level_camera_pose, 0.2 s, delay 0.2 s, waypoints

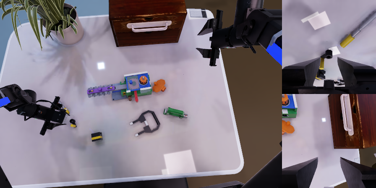R 206 485 357, -36 80 48, 6 -50 87, 46. L -373 718 106, 48 87 -12, 25 -1 97, 40. Camera 759, -2 95 30, 100 2 0
R552621339464580548506450587046 L407680276548587488525499597040

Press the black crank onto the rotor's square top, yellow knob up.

R552622339463580548506451587046 L408680276548587488524501597040
